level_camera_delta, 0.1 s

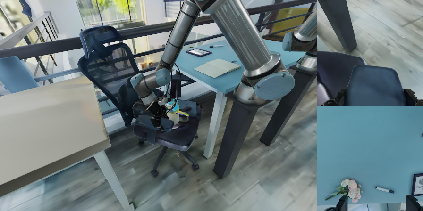R 863 35 1278, -23 89 40, -89 -2 -45, 87. L -4 592 604, 40 90 -15, -35 0 -93, 87. Camera 459, -4 60 80, 100 7 0

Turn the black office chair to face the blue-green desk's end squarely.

L508513501500500500501
